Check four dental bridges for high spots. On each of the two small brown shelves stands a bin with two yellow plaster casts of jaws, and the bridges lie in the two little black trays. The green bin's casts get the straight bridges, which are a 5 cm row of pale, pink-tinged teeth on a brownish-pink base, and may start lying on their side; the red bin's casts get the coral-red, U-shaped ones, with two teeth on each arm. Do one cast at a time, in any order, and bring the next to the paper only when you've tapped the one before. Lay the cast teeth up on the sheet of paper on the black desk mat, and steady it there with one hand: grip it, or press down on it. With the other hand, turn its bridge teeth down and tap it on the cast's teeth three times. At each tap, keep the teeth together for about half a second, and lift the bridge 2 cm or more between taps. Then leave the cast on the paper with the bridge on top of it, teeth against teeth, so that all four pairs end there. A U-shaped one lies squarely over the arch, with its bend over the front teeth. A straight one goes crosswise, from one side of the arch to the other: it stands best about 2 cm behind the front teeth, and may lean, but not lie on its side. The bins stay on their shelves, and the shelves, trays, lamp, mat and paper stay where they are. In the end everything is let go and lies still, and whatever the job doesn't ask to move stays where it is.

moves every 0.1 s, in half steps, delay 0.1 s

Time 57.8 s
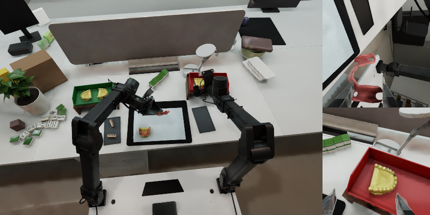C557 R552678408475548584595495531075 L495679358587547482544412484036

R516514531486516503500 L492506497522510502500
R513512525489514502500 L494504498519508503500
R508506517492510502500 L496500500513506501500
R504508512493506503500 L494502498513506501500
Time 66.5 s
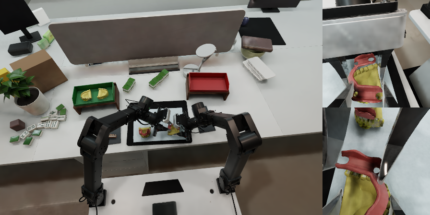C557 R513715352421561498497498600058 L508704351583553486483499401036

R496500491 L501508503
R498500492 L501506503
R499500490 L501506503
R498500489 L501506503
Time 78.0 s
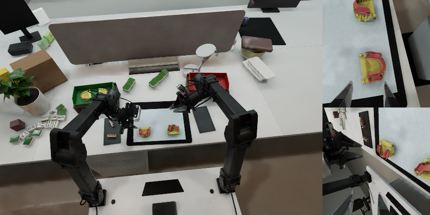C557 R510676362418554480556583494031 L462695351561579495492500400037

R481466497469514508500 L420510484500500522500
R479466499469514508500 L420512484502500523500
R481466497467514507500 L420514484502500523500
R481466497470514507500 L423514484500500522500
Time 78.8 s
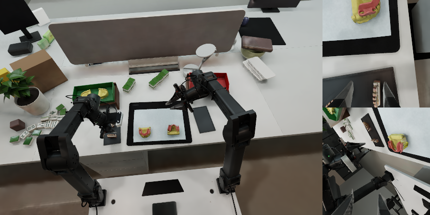C557 R506670364415549481553574457031 L434701347542591499497500400037

R486474496483506508500 L460512491500502514500
R486476496481506507500 L460516491500500514500
R486474496480506509500 L456518491500500514500
R487474494483506508500 L462514492501502513500
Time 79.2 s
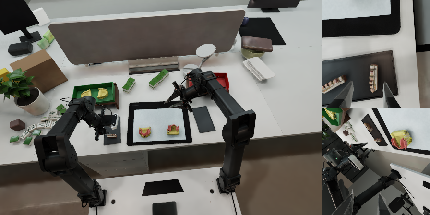C557 R504669365415548481551569448031 L426704346536593499498500400037

R487476494487504509500 L471510493501502510500
R490478494492500509500 L478510493499502509500
R493480493494498510500 L483512494499500509500
R494482491494498510500 L484514495499500509500
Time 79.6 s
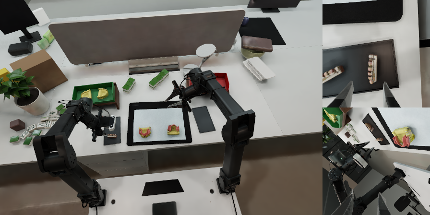C557 R503668365414548481549566443031 L422706345532595500499500400037

R494484491496498510500 L484514495499500509500
R492482490496498510500 L484514495499500509500
R494482491496498510500 L485512493499500509500
R494482491496498510500 L489508495497500508500
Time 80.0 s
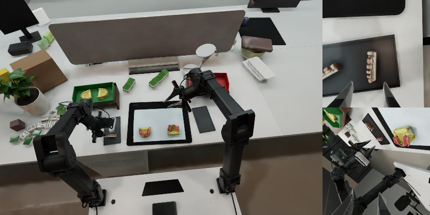C557 R503668365414548481549566443031 L421708345530595500499501400037

R494482491496498510500 L490502496498500506500
R494482491496498510500 L493500496
R494482491496498510500 L493502496
R494480491496498510500 L493502496
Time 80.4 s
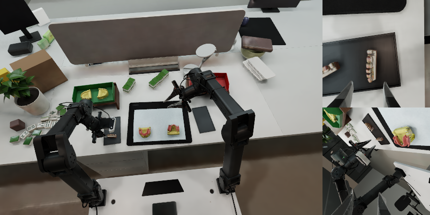C557 R503668365414547481549566443031 L420709345529596501499501400037

R495486492496500507500 L493500496
R497490493 L493500496
R499490494 L494500494
R498490496 L494500494
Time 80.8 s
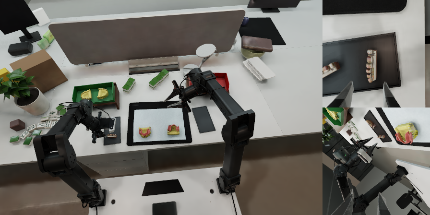C557 R503667365413545480547566441031 L420709345529596501499501400037

R498492496 L493500496
R498492496 L493500496
R498492496 L494500494
R498490496 L494500494
R498490496 L493500496
R499492497 L493500496
R499494497 L494500494
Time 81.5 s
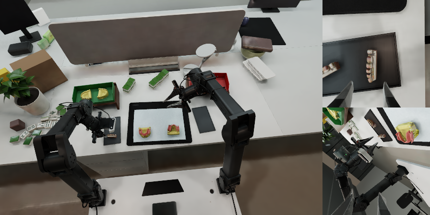C557 R503667364413544480547566441031 L420709345529596501499501400037

R499494497 L494500494
R499494497 L493500496
R499494497 L493500496
R499494497 L494500494
R499494497 L494500494
R499494497 L493500496
R499494497 L494500494
R499494497 L494500494
R499496497 L493500496
L493500496
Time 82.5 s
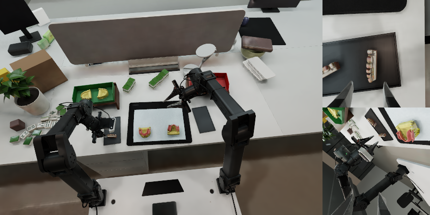C557 R503666364412544480547566441031 L420709345529596501499501400037

L494500494
L494500494
L493500496
L497514493
L502530494
L505538496
L504540498
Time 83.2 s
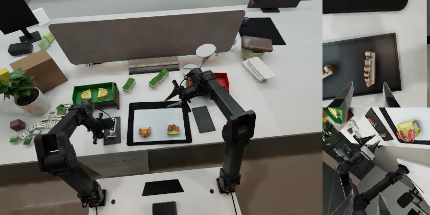C557 R503666364412543480546566441031 L421712344529596501499501400037

L501532498
L499524497
L497512498500500504495
L495506497498500503495
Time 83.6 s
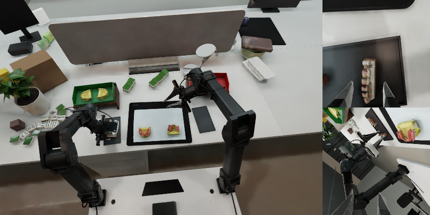C557 R503666364412543480546566441031 L423718345529596501499501400036

L496502495498500503492
L496502495497500505492
L496500495497500505492
L494500494498502503492
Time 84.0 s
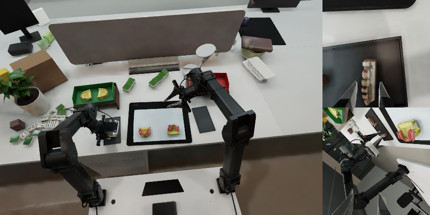C557 R503666364412543480546566441031 L423718345529596501499501400026

L494502494498502503492
L494500494498502503492
L494500494498500503492
L494500494498500503493
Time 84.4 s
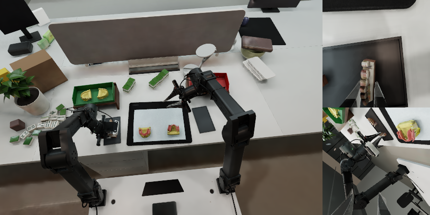C557 R503666364412543480546566441031 L423718345529596501499501400016

L494500494498500503495
L496500495498502503495
L498476496498502503506
L499450497
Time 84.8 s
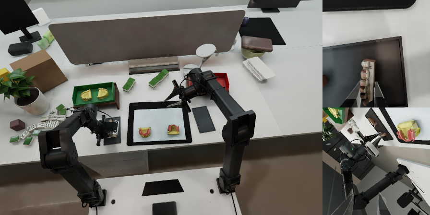C557 R503666364412543480546566441031 L423717345529596501499501400016

L516438501512498493500
L529442502521496485500
L544448505527496477500
L550452511531496474500
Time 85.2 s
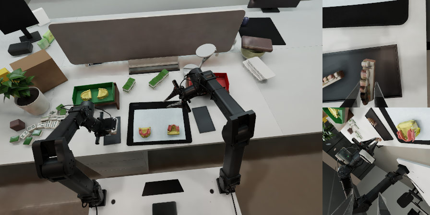C557 R503666364412543480546566441031 L426707345534593510501510401016

L555454514532496473500
L558456518532494473500
L559458519532494473500
L561458520532494473500
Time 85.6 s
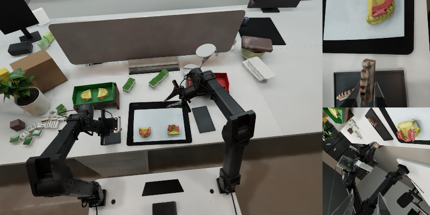C557 R503666364412543480546566441031 L436699347548583529508529405016

L561458520533494474500
L561458523533494474500
L560458524533494474500
L560456524534492472500
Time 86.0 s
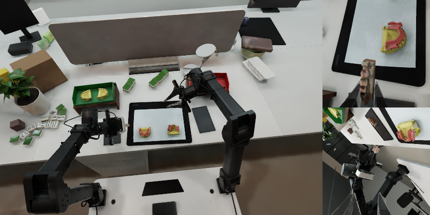C557 R503666364412543480546566441031 L447693349559567545517545412016

L562456525534492472500
L562454525534492472500
L559456526536492473500
L557454529539490473500
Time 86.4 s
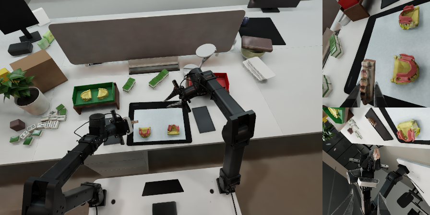C557 R503666364412543480546566441031 L460688351568546558527557422016

L556454531539488473500
L552454531536488473500
L530462524526490481500
R489506498 L525466521522490483500
